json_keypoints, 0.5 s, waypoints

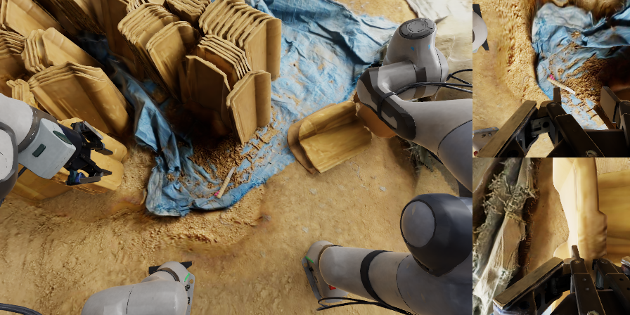R 532 -560 278, -1 -36 -93, -26 90 -35, 9. L 347 321 473, 0 -17 -99, 100 0 0, 49. Camera 148 30 1015, 30 -4 -95, -13 -99 0
{"right": {"points": [533.0, -516.6, 389.7, 535.5, -573.6, 283.0, 527.9, -547.2, 272.8]}, "left": {"points": [346.7, 341.1, 591.5, 381.2, 320.5, 473.3, 312.7, 320.8, 473.1]}}

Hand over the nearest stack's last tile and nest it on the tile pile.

{"right": {"points": [446.8, -376.8, 290.9, 482.1, -466.5, 218.8, 479.3, -453.5, 203.9]}, "left": {"points": [346.5, 341.4, 591.5, 381.1, 320.7, 473.4, 312.4, 321.0, 473.2]}}
